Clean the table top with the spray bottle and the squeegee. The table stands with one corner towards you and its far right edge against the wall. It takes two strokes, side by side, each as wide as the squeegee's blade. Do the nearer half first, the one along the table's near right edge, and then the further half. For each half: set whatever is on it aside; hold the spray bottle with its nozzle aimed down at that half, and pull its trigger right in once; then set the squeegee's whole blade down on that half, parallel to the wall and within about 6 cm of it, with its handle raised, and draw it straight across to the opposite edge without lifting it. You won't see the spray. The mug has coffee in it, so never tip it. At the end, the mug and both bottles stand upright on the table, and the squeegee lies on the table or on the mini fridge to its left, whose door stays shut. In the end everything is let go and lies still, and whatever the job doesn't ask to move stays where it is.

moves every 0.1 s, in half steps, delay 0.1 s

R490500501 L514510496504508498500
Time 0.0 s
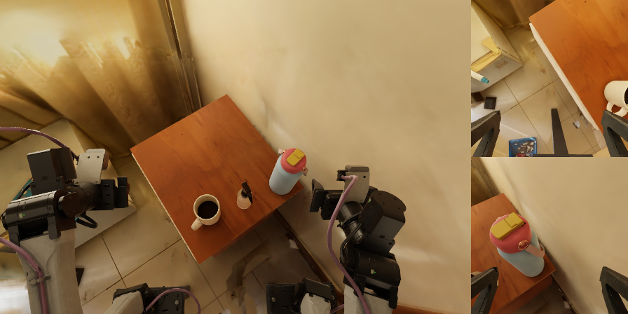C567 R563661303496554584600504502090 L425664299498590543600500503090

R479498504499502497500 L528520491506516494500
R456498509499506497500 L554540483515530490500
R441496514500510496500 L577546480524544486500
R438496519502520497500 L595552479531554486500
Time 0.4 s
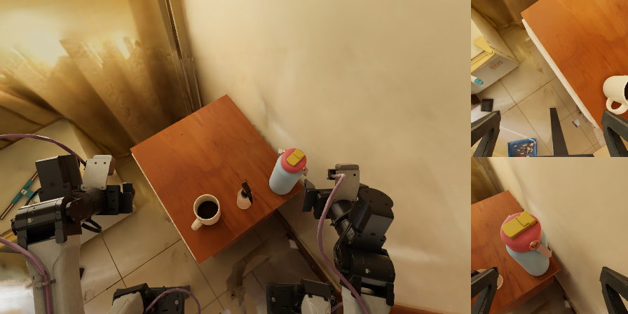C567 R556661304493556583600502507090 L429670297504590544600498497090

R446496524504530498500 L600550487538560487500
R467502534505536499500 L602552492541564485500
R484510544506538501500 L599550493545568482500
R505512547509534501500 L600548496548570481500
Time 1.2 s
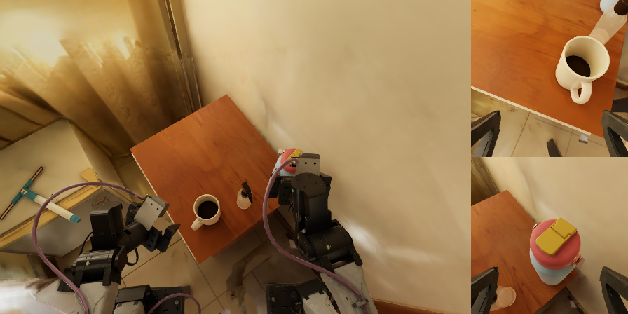C567 R542667312504557582600499496090 L456697287547572552579492439090

R508496507506508501500 L576520516539544485500
R509498505503506502500 L555502525532528489500
R508498502502506501500 L543498525526518492500
R508498502502506501500 L528494519516510493500
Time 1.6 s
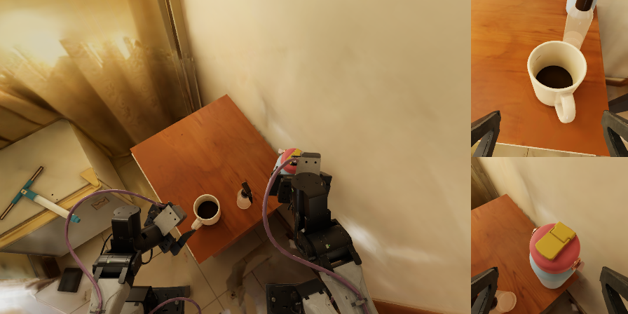C567 R542666313504555583600500495090 L467703288561562550565498424090

R505498503 L517490510511506493500
R505498503 L510490506506502494500
R505498503 L509494501503504495500
R505498503 L508496498503504495500
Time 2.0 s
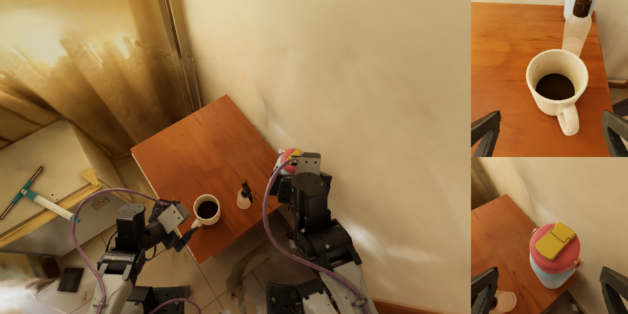C567 R542666313504555583600500494090 L469704290562559551563501422090

R505498503 L506496497
R505498503 L507498495
R503498502 L507496495
L507496495
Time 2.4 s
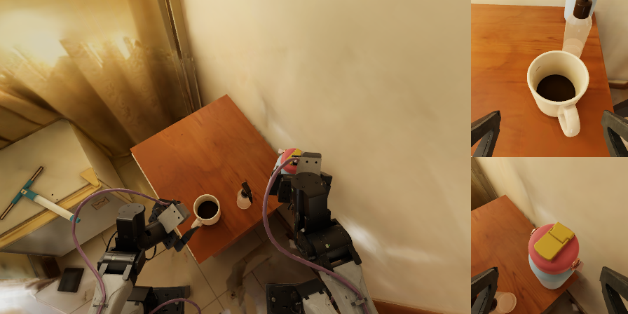C567 R542666313505555583600501493090 L469703291562559551563501422090

L507496495
L507496495
L507496495500504496500
L507496495
L507496495
L507496495
L507496495
L507496495
L507496495
L507496495
L507496495
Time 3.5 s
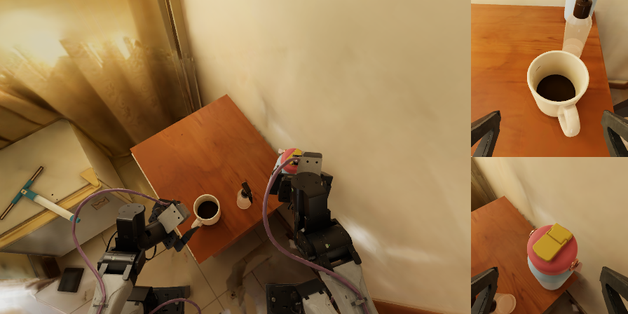C567 R543666313506555583600501492090 L469703291562559551563501422090

L506498497
L504498498
hold
hold
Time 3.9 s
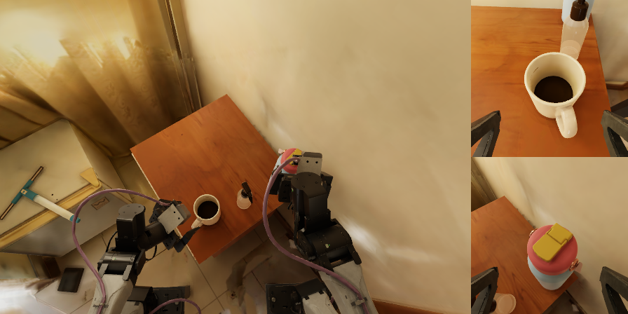C567 R543666313506555583600501492090 L469703290564558551562500421090

hold
hold
R498504515504496500500
R497510533507494500500
R500530551507494500500
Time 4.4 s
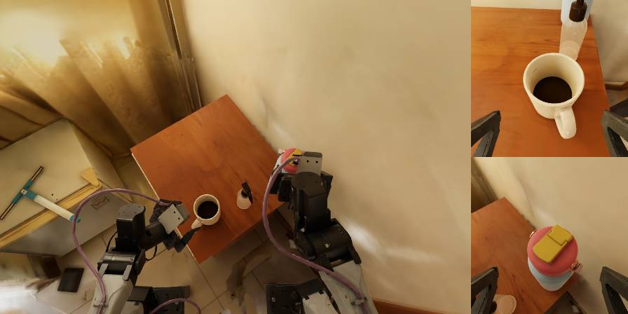C567 R543666314506554584600501492090 L470703290564558550562500421090

R499548562504494498500
R498550559501492498500
R497542554503492499500
R496528542503492499500
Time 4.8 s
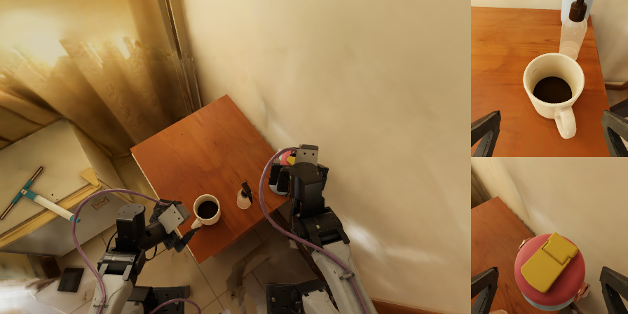C567 R544675323508555583600500491090 L470703290564558550562500421090

R497524533503494499500
R495516520501494498500
R497512510498494499500
R496508502498494499460
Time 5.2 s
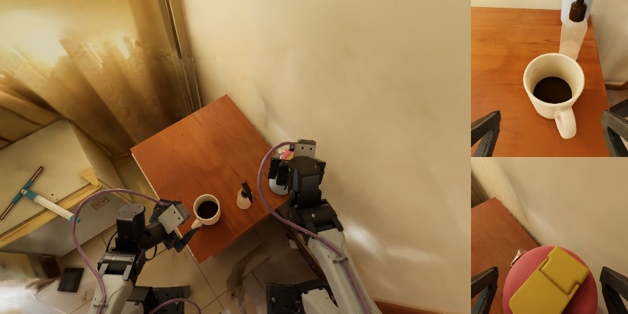C567 R545678327508554584600500491090 L470703290564558550562500421090

R497506501498494499460
R496506500498494499460
R496506500498494499460
R496506500498494499460
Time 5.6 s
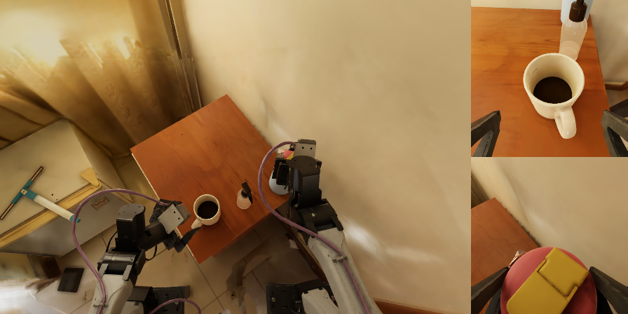C567 R545678328508554584600500490068 L470703290564558550562500421090

R496506500498494499460
R494466506507494500490 L512516507
R494424515518494501490 L525534512
R494384518527496502490 L536548521
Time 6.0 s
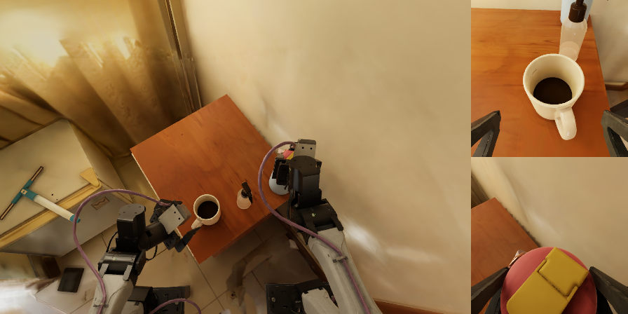C567 R545678328508554584600500490068 L470703290565557551561501421090

R495342525536496505490 L535552534
R496346528539498504490 L528538544504492500500
R495358529543498506490 L523522548509490501500
R497384526538500506490 L513500542512490500500
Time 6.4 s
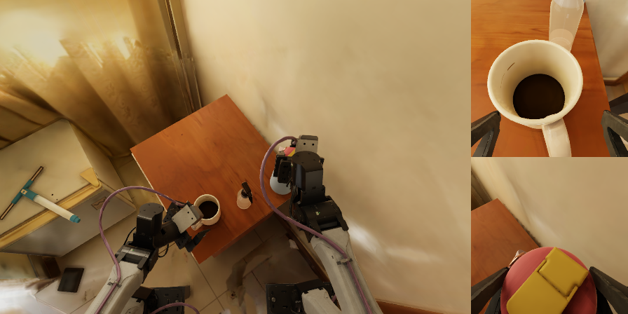C567 R545672328507555583600500492068 L477714291566560545558496419090

R497400521535500504490 L505492531512490500500
R497400521535500504490 L500490521509492501500
R496398523536500505490 L497496512503494502500
R498396524536500505490 L497498510
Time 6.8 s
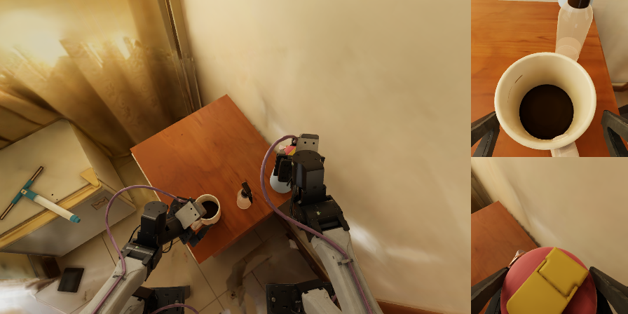C567 R545672328507555583600500492068 L479714294566558549560499420090

R498398524536500505490 L496500507
R498396524536500505490 L496500507
R496396523536500505490 L496500507
R498396524536500505490 L496500507
R498396524536500505490 L496500507
R498396524536500505490 L496500507
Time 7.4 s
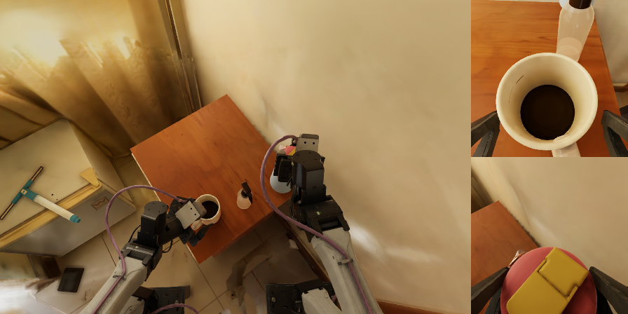C567 R545672328507555583600500492068 L479714295565558549560500420090

R498396524536500505490 L499498506
R498398524536500505490 L500498504
R496400523535500504490 L501498503
R498414520532500505490 L501498503
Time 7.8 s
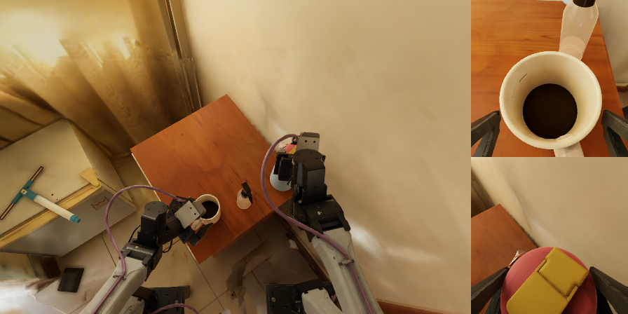C567 R544670328507553584600500492068 L478714295564558550561500421090

R498426515528500504490 L502498504
R499432513528500504490 L502496504
R499432513528500504490 L502496504
R499434513526500503490 L501498503
R499434513528500504490 L501496503
R499434513528500504490 L501496503
R499434513528500504490 L501496503
R499432513528500504490 L501496503
R499432513528500504490 L501496503
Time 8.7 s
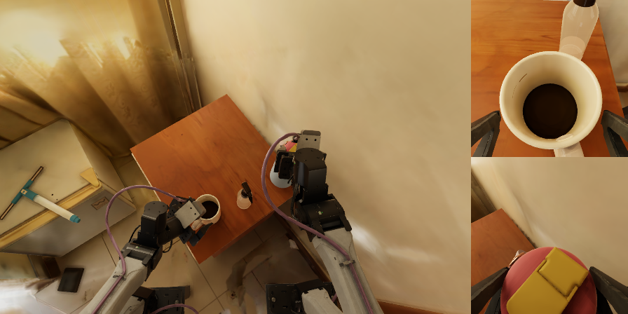C567 R544667329506551586600500492068 L478714295564558550562500421090

R499436513526500503490 L501498503
R498442515523500504490 L501496503
R499446513521500503490 L501496503
R499446513521500503490 L501496503
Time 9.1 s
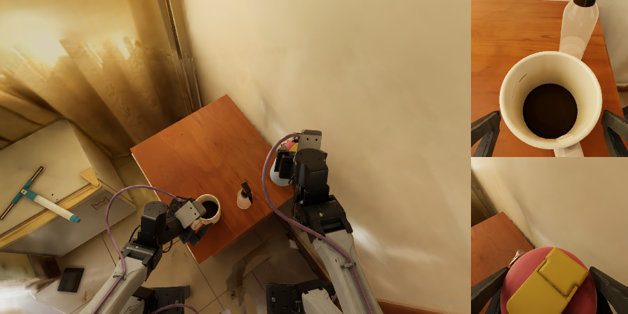C567 R544665329506549587600501493068 L478714295564558550562500421090

R483444518519496504490 L501496503
R468440523519492504490 L501498503
R431438536519482504490 L502496504
R401444547514472504490 L501498503
R378458554512466503490
R373464556511464504490
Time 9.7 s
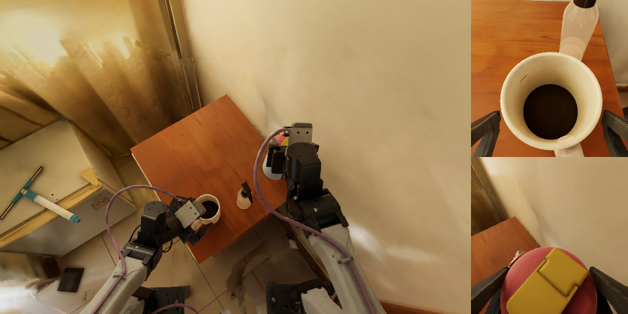C567 R535661333498547588600501501068 L478714295564558550562500421090

R371464555511464504490
R369458558515462506490
R367452557517462507490
R366450556518460508490
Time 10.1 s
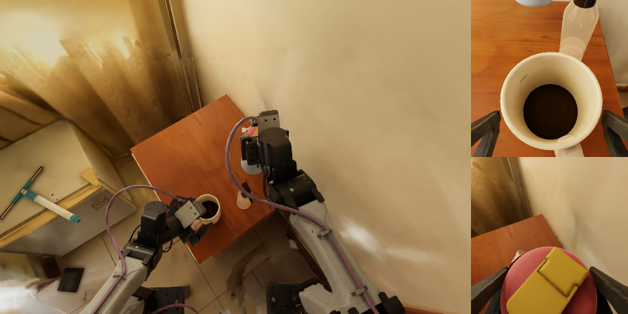C567 R517662340483550585598500520068 L478714295564558550562500421090

R362450554517460507490
R360452553517458507490
R361456551512460507490
R363464548509462505490
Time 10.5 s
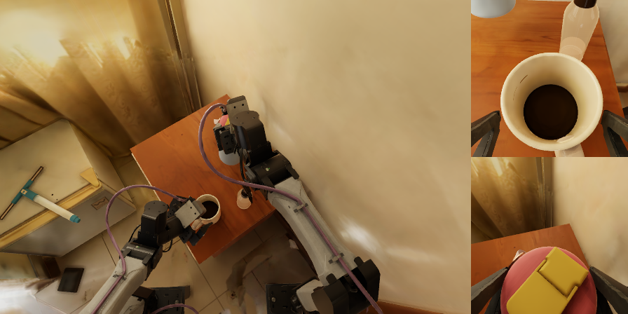C567 R498661348468550580593500537068 L478714295564558550562500421090

R364472543507458504490
R364484539505452503490
R373502532503450502490
R378518526503448502490
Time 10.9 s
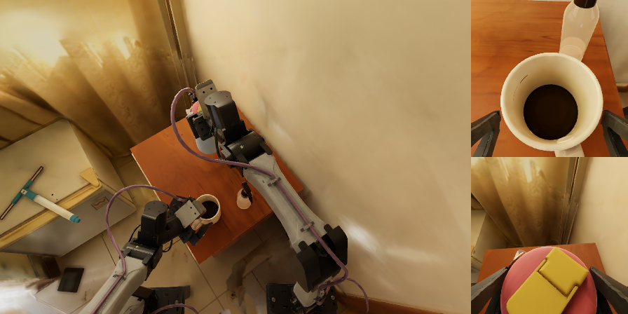C567 R478660356453549573584500554068 L478714295564558550562500421090

R407534513503458502490 L509500512505498499500
R431544504504468505490 L518500524508498498500
R455534497506478506490 L524504530509498496500
R466520499508484509490 L527502534509498496500
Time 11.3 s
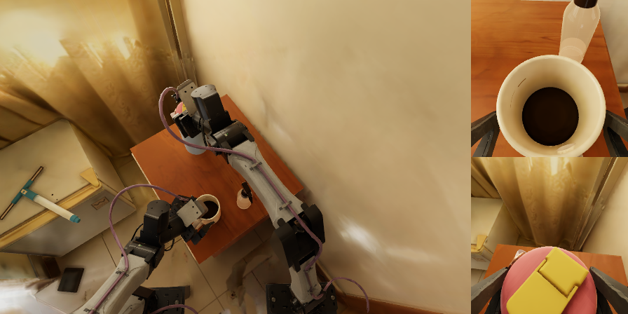C567 R468669360444553563575500567068 L480715296564558550561500421090

R474542497502488504490 L525498533509498496500
R480570495496490500490 L525496533509498496500
R485588489487492495490 L515494522506498497500
R489598482482492492490 L507496511
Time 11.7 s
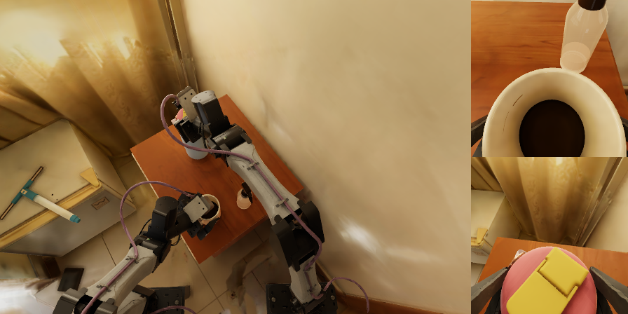C567 R467677359443556561573500568068 L484717300565557550561501421090

R490570485487494495522 L501494505503498499460
R491568483485494494522 L501496503503500499460
R491568483485494494521 L501498503503498499460
R495578476480494491500 L501498503503498499460
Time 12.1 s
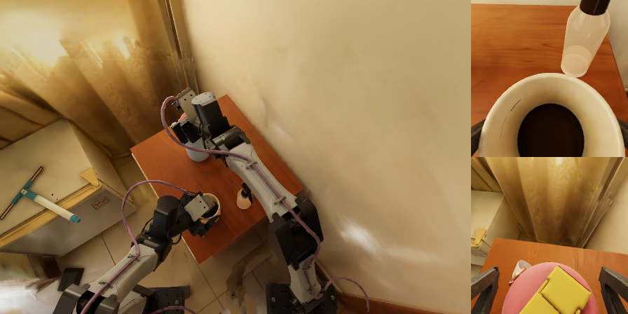C567 R466677360442553562573500568089 L484717301565557551561501421081

R497584473477494489500 L501498503503498499460
R498588471477494489500
R508576463475494488500 L503470506506500497490
R516564452475494488500 L505444512509502496490
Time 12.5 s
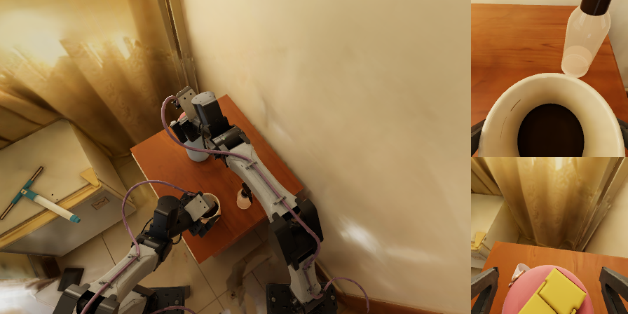C567 R466676361442552563573499568089 L484717301565557551561501421081

R532550437475492488500 L507416516515502495490
R545534422475490488500 L511390520519504490490
R565524397476484486500 L513400521522504490490
R584526380476478486500 L512424519518504492490
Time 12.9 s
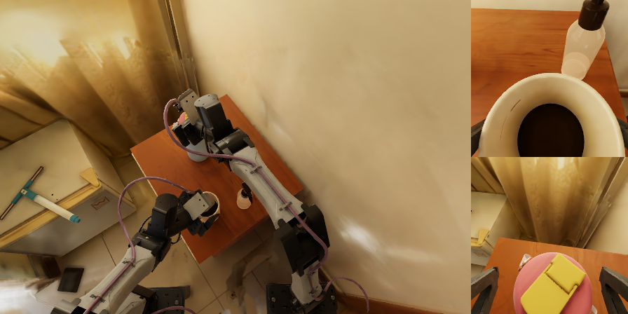C567 R469672356441552562572499570089 L484711301564556552562502421081

R602548360473470482500 L508454509513504494490
R606564349473464482500 L508464507510504494490
R604582341472458481500 L510458510513504494490
R600590336470454480500 L511456513516504493490
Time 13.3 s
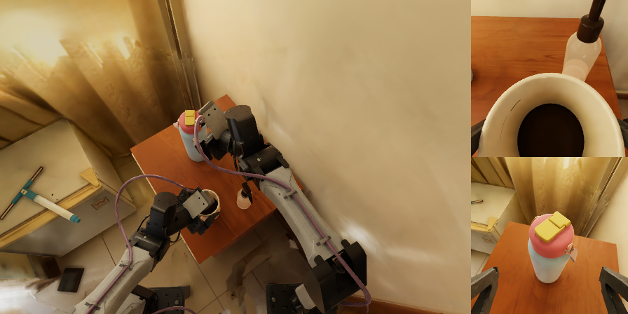C567 R485666340437552558565495576089 L484709301564556552562502421081

R597596337469452482500 L510454515517504491490
R597600332469452482500 L512452516517504491490
R600608332468452484495 L512452516517504491490
R602612333466454487495 L512452516517504491490
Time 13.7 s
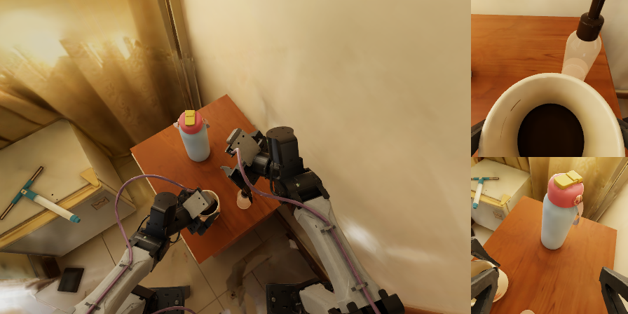C567 R504668323433556549552489585089 L484709301564557552562501421081

R593626355466458492495 L512452516517504491490
R582636372465462496500 L512452516517504491490
R561660406464468498500 L510454515517504491490
R551672432463472499500 L511456513516504493490
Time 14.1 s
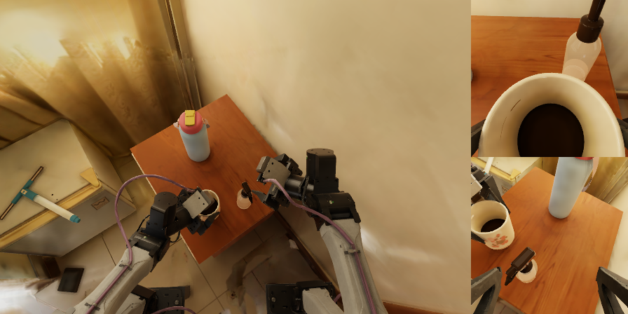C567 R522678311433561542542485590084 L484708302565556552562502421081

R519660451465472508500 L508468509513504494490
R495644460470472515500 L508480507509502496490
R469608459474472524500 L504484505506502497490
R457582459478474529500 L504484505506502497490
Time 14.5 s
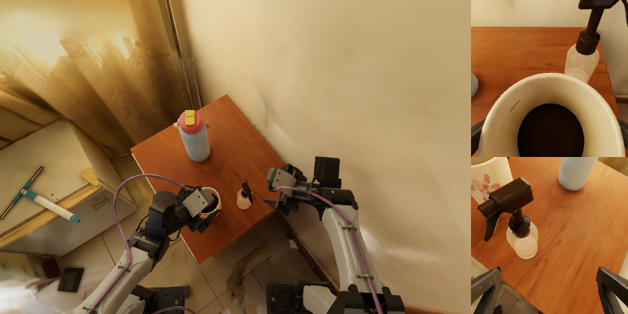C567 R529697311431565532533488594084 L485705303566553554561504421081

R462558455475482527500 L504484505506502497490
R469546445473486523500 L504484505506502497490
R475538439468492519500 L504486505506502497490
R477540436465492517500 L504484505506502497490
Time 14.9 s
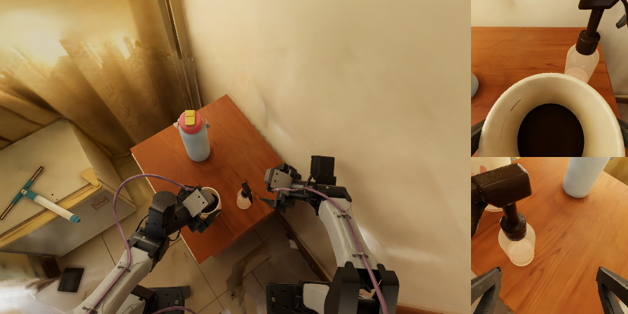C567 R527701314426560531527484595084 L485705303566553554561504421081

R478544434463494516500 L504486505506502497490
R481544433461494515500 L504486505506502497490
R479544432461494515500 L504486505506502497490
R479546432460494514500 L504486505506502497490
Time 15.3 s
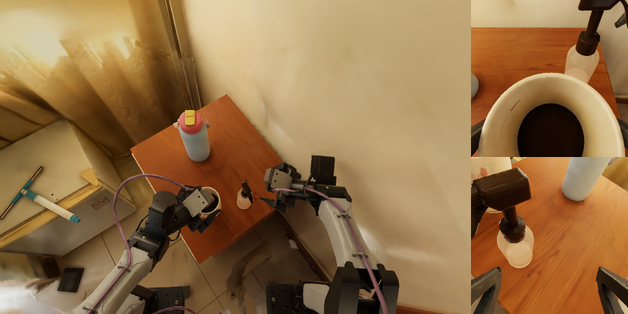C567 R527700314425559531526483595084 L485705303566553554561504421081

R479546432460496514500 L504486505506502497490
R481546433460496514500 L502488504
R482546432460496514500 L503490502
R482546432460496514500 L503492502
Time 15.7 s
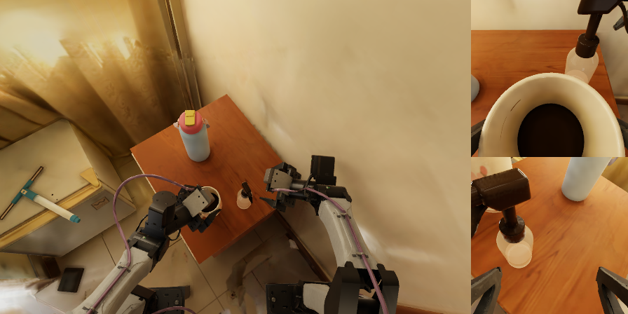C567 R527700314425559531526483595084 L485704303566552554561504421081

R482546432460496514500 L502492501
R482546432460496514500 L502494501
R482546432459496515500 L502494501
R482546432459496515500 L502494501
R480546431459496515500 L502494501
R480546431460496514500 L502494501
R480546431460496514500 L502494501
R482546432460496514500 L502494501
R482544432460496514500 L502496501
R482544432460496514500
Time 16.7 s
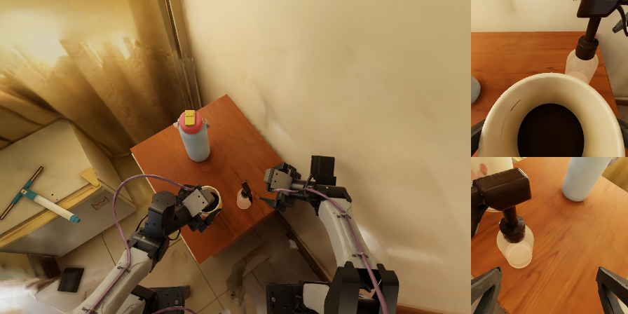C567 R527701314425559531526483595084 L486704303567551555561505421081

R482544432460496514500
R482544432460496514500
R482544432460496514500
R482540439462496513500
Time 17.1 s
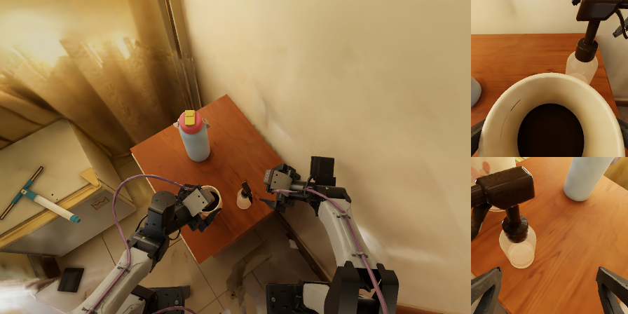C567 R526702313424558530526485595084 L486703303567550555561505421081

R487528451469498510500
R492516465478498506500
R494508474484500504500
R495508476484500504500
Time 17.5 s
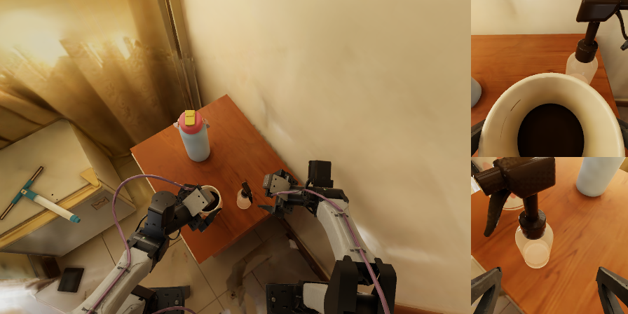C567 R525705309422558524525493597084 L486703304567550555561505421081

R495508476485500503500
R495508476485500503500 L486498508497494501490
R495510476485500503500 L474492517495488501490
R495510476485500503500 L450490538495478501490
R495510476485500503500 L430488557495468501490
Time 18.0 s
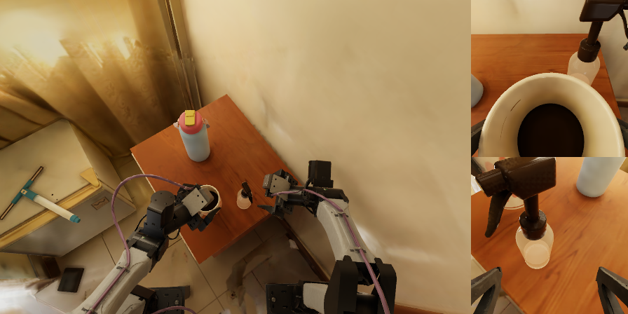C567 R525705309422558524525493597084 L484703305566550556563505422081

R495510476485500503500 L419492568495462501490
R497508477485500503500 L418502570493460500490
R496508479485500503500 L414514573490458501490
R497506485489500503500 L411516573490456501490
